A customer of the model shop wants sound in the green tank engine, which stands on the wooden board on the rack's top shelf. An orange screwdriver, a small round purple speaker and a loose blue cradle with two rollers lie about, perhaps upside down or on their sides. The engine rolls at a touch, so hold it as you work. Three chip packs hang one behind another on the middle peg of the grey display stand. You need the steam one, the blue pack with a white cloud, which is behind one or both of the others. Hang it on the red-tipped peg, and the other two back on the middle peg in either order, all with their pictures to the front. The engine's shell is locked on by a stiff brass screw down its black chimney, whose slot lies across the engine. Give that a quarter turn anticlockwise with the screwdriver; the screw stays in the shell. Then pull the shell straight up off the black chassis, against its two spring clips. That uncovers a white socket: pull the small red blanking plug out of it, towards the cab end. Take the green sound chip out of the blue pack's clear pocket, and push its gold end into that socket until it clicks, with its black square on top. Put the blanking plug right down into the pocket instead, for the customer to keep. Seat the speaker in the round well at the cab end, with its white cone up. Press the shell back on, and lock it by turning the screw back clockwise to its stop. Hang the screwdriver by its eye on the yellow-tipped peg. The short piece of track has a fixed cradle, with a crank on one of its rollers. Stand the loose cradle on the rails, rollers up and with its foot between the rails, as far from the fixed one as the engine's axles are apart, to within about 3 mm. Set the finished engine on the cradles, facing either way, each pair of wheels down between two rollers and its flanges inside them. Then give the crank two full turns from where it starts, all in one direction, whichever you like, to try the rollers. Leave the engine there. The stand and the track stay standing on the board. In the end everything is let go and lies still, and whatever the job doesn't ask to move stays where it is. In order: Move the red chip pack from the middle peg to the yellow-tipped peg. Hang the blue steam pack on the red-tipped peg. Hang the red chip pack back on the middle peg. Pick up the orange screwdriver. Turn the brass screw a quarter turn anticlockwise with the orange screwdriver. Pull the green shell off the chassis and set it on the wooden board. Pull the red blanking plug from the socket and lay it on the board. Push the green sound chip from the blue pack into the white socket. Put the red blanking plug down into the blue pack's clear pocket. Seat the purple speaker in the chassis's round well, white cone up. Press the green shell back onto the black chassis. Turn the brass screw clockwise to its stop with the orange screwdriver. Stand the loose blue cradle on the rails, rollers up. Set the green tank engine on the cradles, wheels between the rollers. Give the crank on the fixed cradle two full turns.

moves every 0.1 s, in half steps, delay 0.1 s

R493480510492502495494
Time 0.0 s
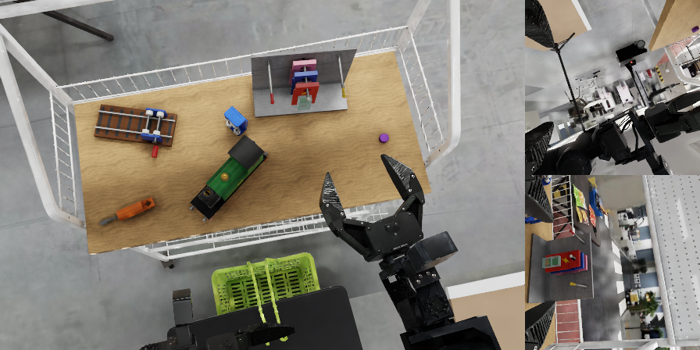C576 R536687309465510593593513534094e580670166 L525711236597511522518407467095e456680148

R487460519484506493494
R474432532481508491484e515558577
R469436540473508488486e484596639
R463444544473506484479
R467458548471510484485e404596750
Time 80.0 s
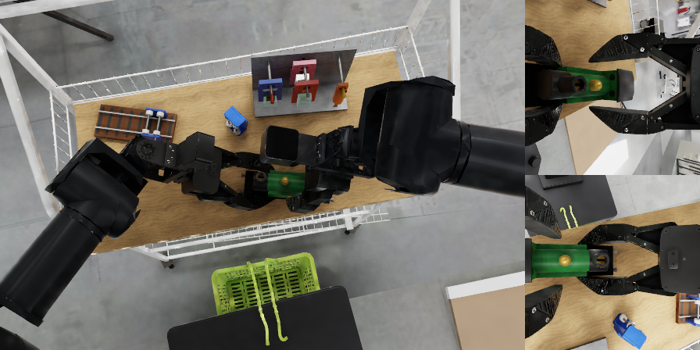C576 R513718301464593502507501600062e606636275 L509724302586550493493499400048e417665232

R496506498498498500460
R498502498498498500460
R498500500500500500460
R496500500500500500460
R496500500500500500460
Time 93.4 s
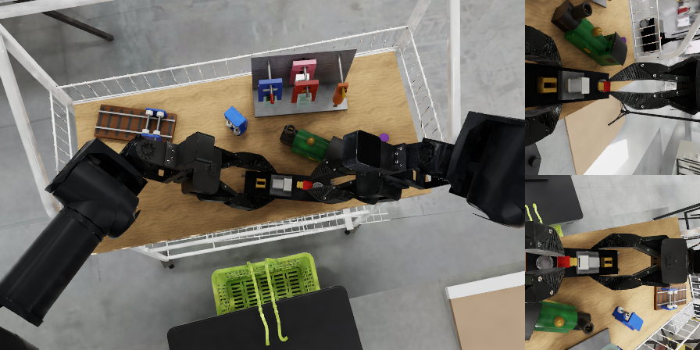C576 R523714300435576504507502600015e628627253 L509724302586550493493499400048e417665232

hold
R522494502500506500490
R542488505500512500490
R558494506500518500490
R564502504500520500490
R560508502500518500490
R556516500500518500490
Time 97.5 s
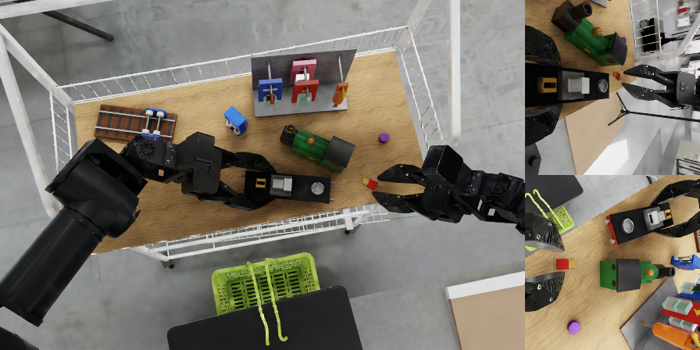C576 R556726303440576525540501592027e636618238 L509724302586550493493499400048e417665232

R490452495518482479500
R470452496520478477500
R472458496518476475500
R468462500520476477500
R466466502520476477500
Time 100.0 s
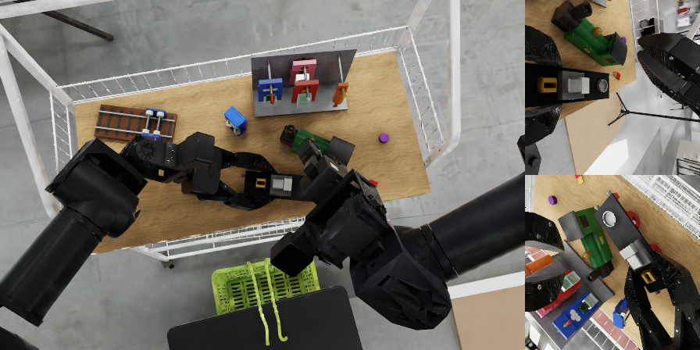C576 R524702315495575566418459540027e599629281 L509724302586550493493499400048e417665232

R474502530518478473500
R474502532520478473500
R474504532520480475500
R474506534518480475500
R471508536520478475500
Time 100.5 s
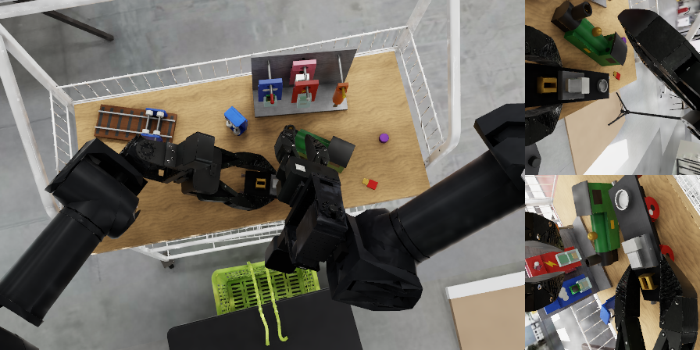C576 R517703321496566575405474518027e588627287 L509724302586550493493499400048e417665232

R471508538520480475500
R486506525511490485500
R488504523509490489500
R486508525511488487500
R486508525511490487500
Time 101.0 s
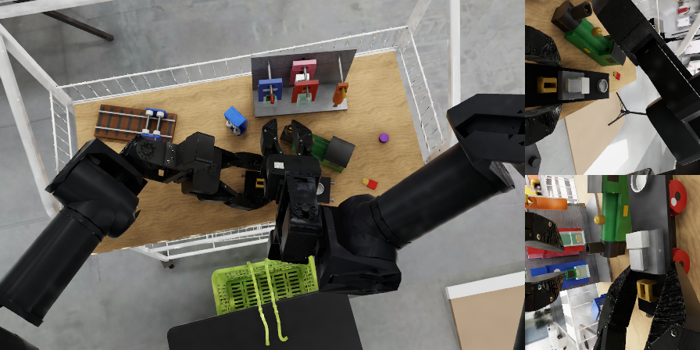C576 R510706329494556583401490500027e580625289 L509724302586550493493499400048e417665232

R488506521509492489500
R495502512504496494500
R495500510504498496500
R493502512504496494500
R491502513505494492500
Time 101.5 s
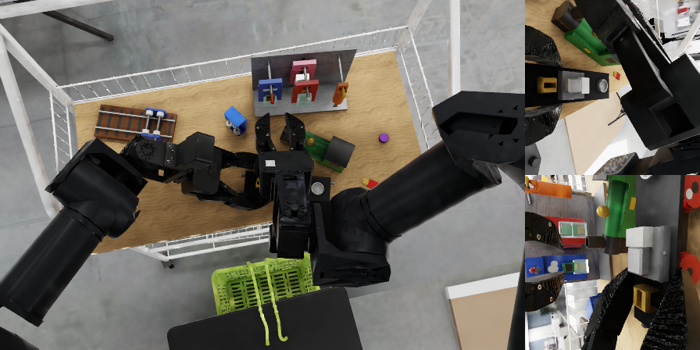C576 R508707331493553585400496495027e576625290 L509724302586550493493499400048e417665232

R493502514505494492500
R493502516506494494500
R497502512504498496500
R500500506
hold
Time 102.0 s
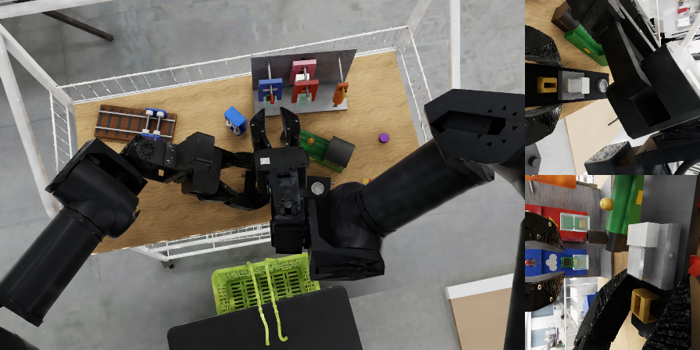C576 R506708334492550586400501490027e574625290 L509724302586550493493499400048e417665232

hold
hold
R501504512
R501510520
R500508522
R501508518
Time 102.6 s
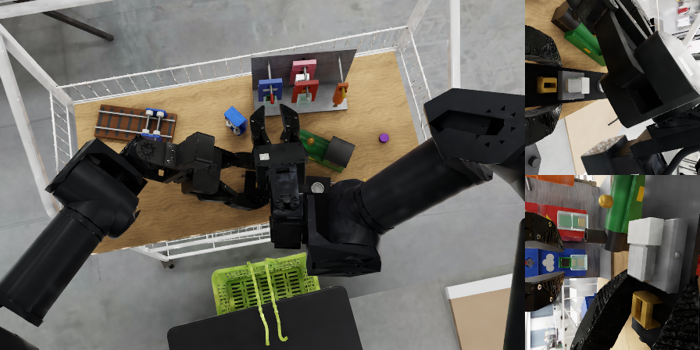C576 R506709336492550586400501490027e574626290 L509724302586550493493499400048e417665232

R499506516
R501506514
R499506512
R499506512
R499506510
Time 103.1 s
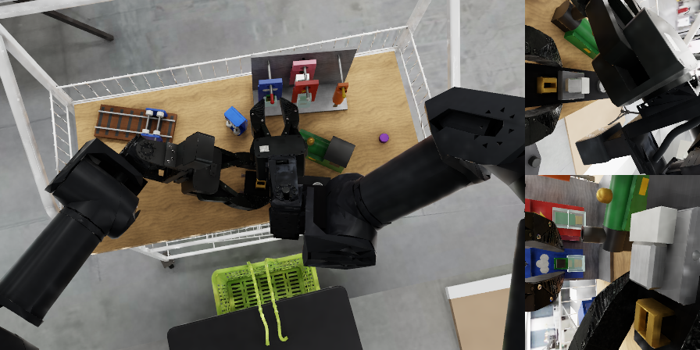C576 R506711340492550586400501491027e574627290 L509724302586550493493499400048e417665232

R498502506500502500472
R498500502500502500472
R498498500500500500481
R500500500500500500486
R500500500500500500486
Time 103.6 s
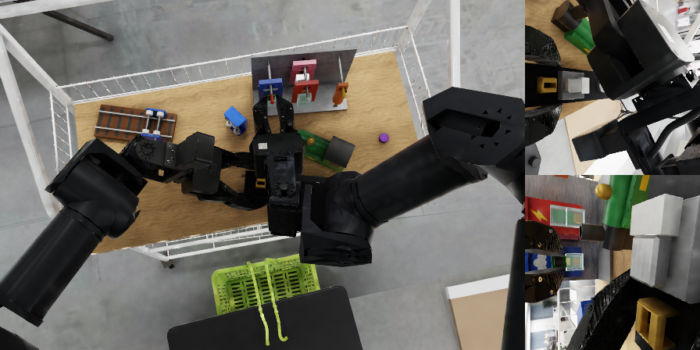C576 R506712341493550586400501491015e573627290 L509724302586550493493499400048e417665232

R500500500500500500486
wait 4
R500482500
R500464500
R501460486
R502466470
R507486460491506509490
R513498461483512519490
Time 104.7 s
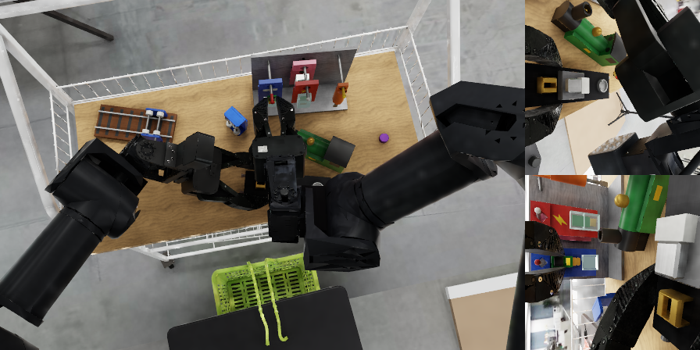C576 R506705337493551586400500492015e575623290 L509724302586550493493499400048e417665232

R512504467476516522490
R508504474474518522490
R507502480476518522490
R508502478476518522490
R510504479476518522490
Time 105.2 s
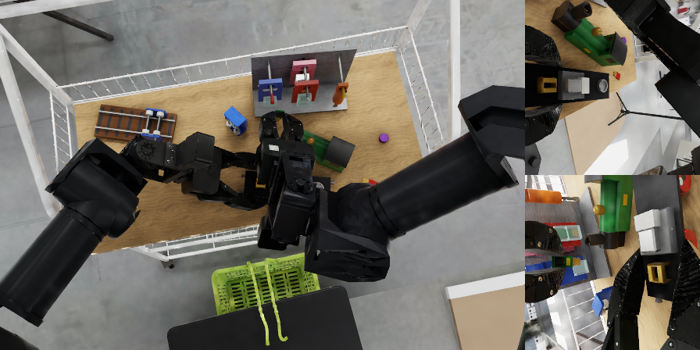C576 R509706330495567575402482510015e583624288 L509724302586550493493499400048e417665232

R508502478476518522490
R510504479476520522490
R507500480476520522490
R509502481477520520490
R507500480479520521490
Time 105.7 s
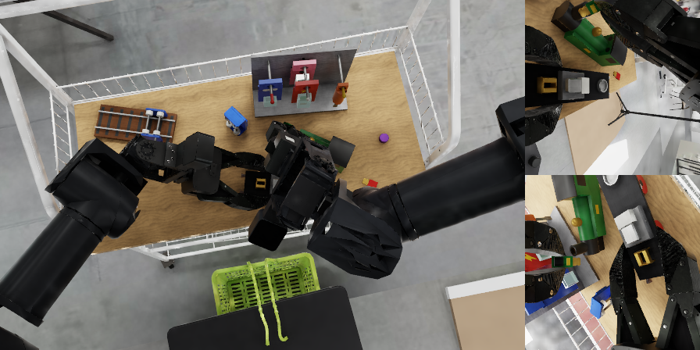C576 R512708324493581559411468533015e593627285 L509724302586550493493499400048e417665232

R508502478479520521490e536524478
R509502481477522520490e536524476
R509502481477522520490
R509500483479522521490
R509502481477522520490
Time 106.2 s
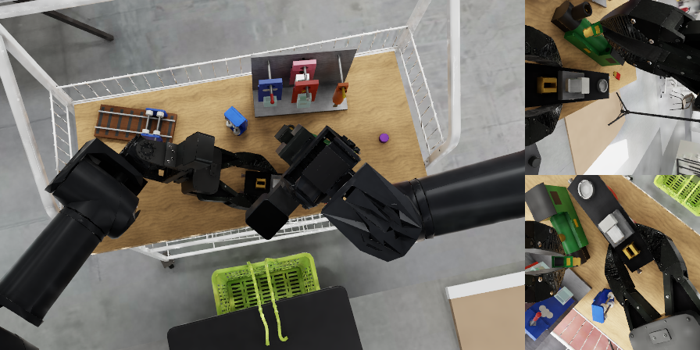C576 R515709319488590542426463556015e601631280 L509724302586550493493499400048e417665232

R509502483479522521490
R511500483479524521490
R511502481477524518490
R511500483479524519490
R511502483479524519490
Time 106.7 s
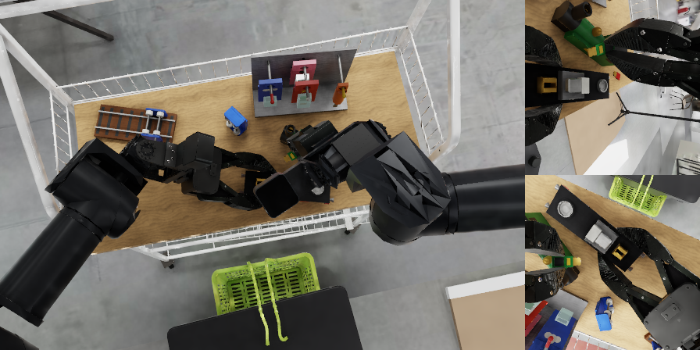C576 R517710313478594525447467578015e608635274 L509724302586550493493499400048e417665232

R513502483479524519490
R513502483481524519490
R513502483481526517490
R513502481479524517490
R513502483479524519490
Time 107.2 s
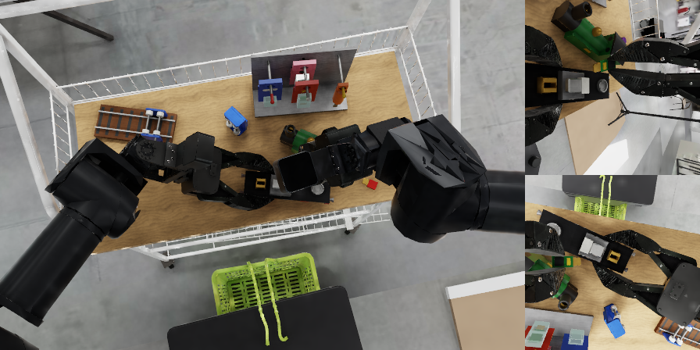C576 R520711307467593512471477593015e614639267 L509724302586550493493499400048e417665232

R517504485479526517490
R515504483479528515490
R517504483481528515490
R517504483481526515490
R517506485481524515490
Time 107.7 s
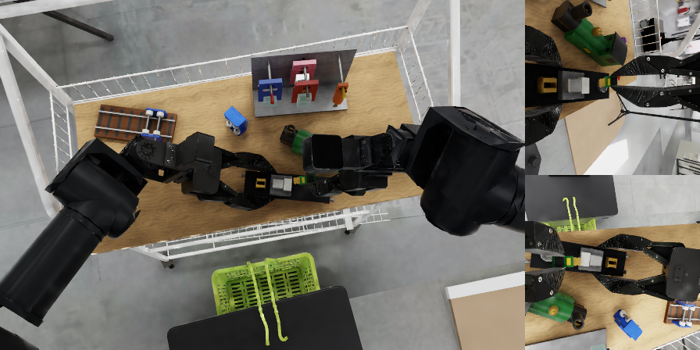C576 R523712301453588502498496600015e620641259 L509724302586550493493499400048e417665232

R510504495491514507490
R508510503498506502490
R498512500
R500516500
R498516500
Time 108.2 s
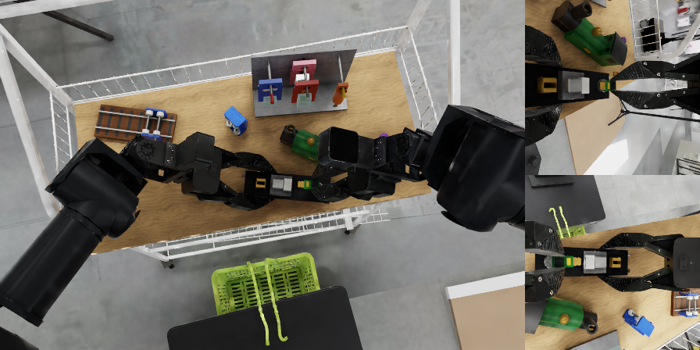C576 R524714300450586502505501600015e623642256 L509724302586550493493499400048e417665232

R498516498498502500490e496516494
R496516498e496518494
R498508500
hold
hold
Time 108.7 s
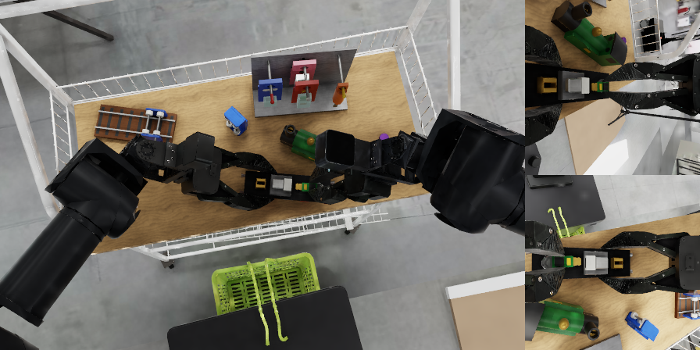C576 R524717300450586501506502600015e622644255 L509724302586550493493499400048e417665232

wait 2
R496502502500502502490
R492502503500504502490
R490502501
R490500501
R490500501
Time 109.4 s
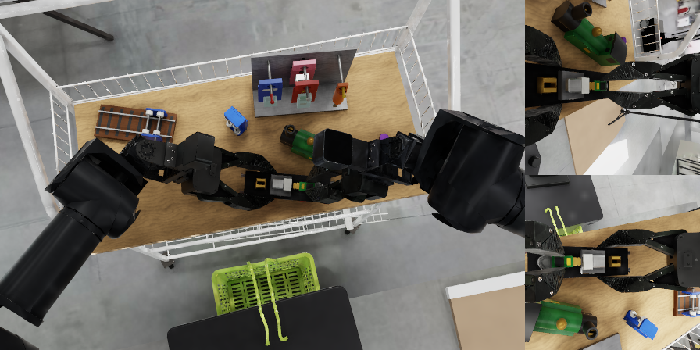C576 R522718300449586502507502600015e621646255 L509724302586550493493499400048e417665232

R488500503
R490500501
R490498501
R490498501
R488500501
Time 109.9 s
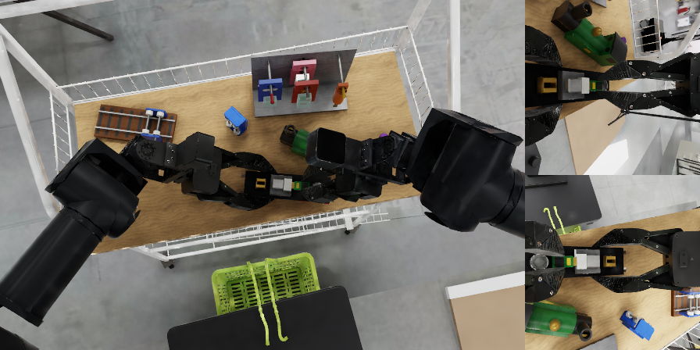C576 R520718300449586502508502600015e619647257 L509724302586550493493499400048e417665232

R492500501
hold
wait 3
R498498500500500500514
R498498500500500500513
R498498500500500500511
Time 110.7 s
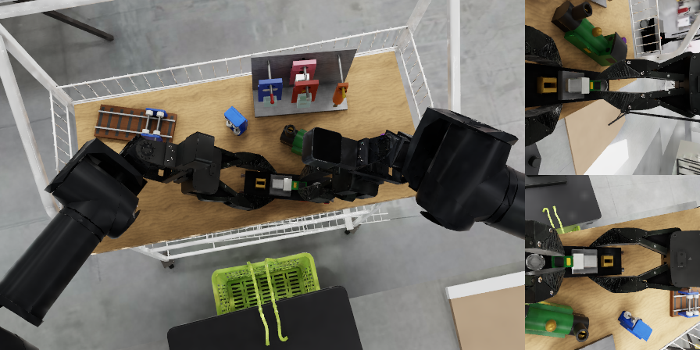C576 R519718301449586502508502600019e618648257 L509724302586550493493499400048e417665232

R500500498500500500505
hold
hold
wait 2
R512482501
R522462500
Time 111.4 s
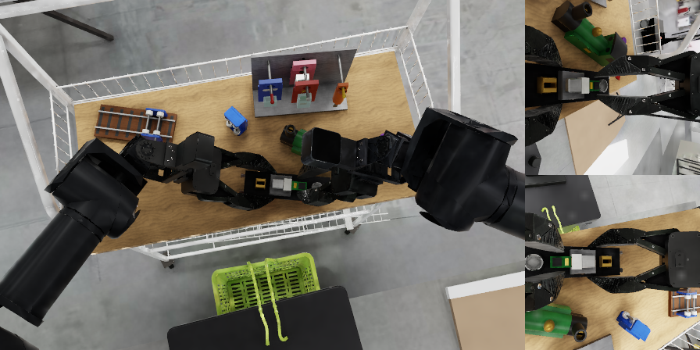C576 R519717300449586502507502600026e619647257 L509724302586550493493499400048e417665232

R548476505502508496500
R564496506502516496500
R562508502498514496500
R560514504498514494500
R566520505500518494500
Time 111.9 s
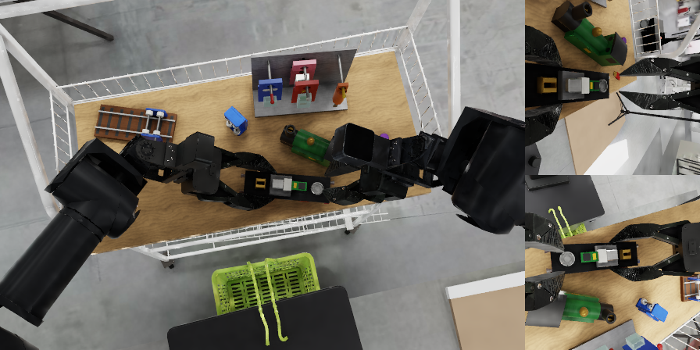C576 R532714301452587507518502598026e626638251 L509724302586550493493499400048e417665232

R566522505500518494500
R564522504498516494500
R558520504498516496500
R554518506500514496500
R544514503500510496500
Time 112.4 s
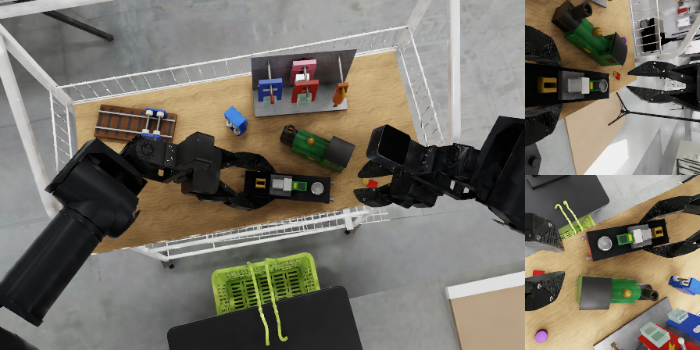C576 R547719302457589514532501595026e632628246 L509724302586550493493499400048e417665232

R526508502500506496500
R522508504500506498500
R522508504500506498500
R526510502498506496500
R518506499
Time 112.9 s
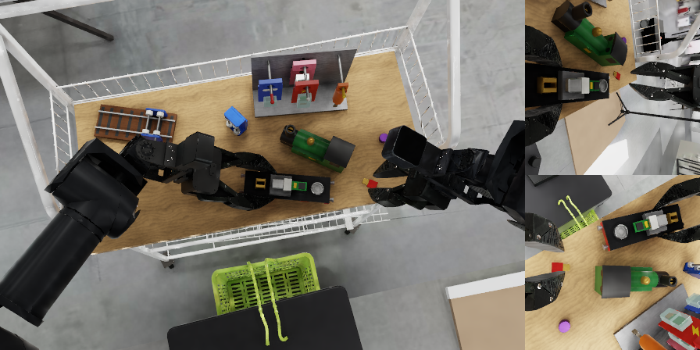C576 R553721302459590516536500593026e633623244 L509724302586550493493499400048e417665232

R518506501500504498500
R518506501500506498500
R518508501
R518506501500504498500
R512506501
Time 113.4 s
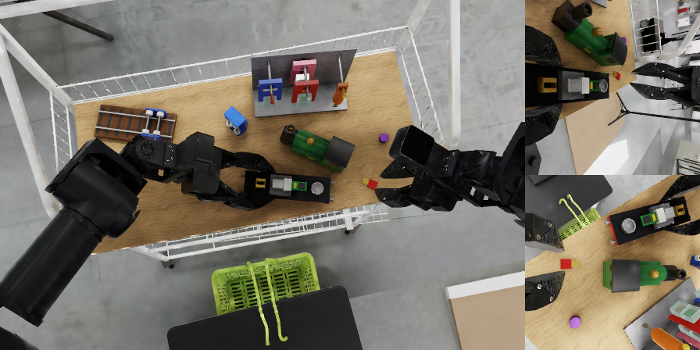C576 R556722303461590517540500592026e634620244 L509724302586550493493499400048e417665232

R506502500
R502502500
hold
R498512502
R494522504500498500500
R492520501
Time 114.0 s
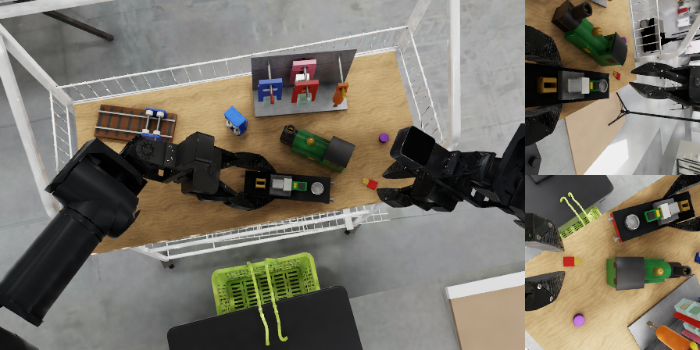C576 R557724303461591518540499592026e634621244 L509724302586550493493499400048e417665232

R494516502
R496514502
R496514504
R496514504
R494514504
